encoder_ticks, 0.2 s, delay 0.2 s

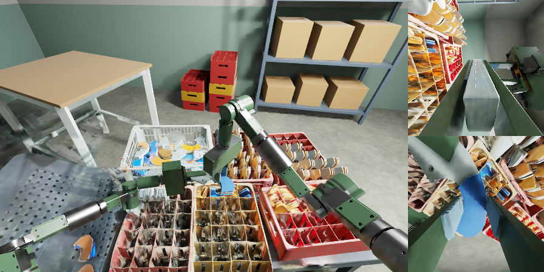R joints 160 -99 -126 -55 34 115 -7, 625 -64 332, 3 1 -100, 72 -69 1, 35. L joints -119 -77 148 -60 34 -44 -150, 649 7 307, 17 -98 0, -1 -1 100, 12. Torso joints 570. Base. Camera 135 -1 908, 79 0 -62, 0 -100 -1
3868,926,618,1421,2435,3361,1964,35,688,1170,3732,1367,2440,1548,341,12,570,0,0,2048

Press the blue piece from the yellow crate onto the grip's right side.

3866,925,621,1421,2433,3362,1963,18,688,1170,3732,1367,2440,1548,341,0,570,0,0,2048
